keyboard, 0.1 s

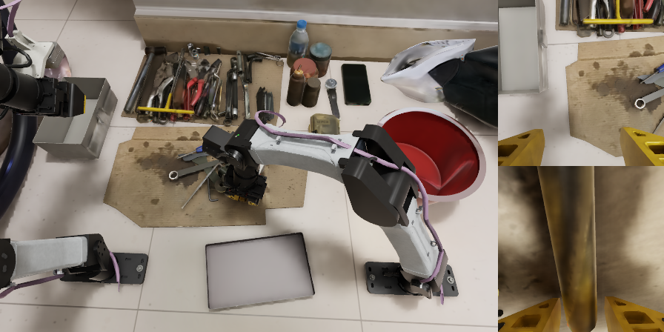R -28 700 265, -8 99 -14, 95 3 -31, 30. L -373 437 362, 6 90 43, 100 -3 -7, 51. Camera 722, -2 89 46, 100 2 0

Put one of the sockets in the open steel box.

R> r11 q2 L> d13 f7 s3 e1 x5
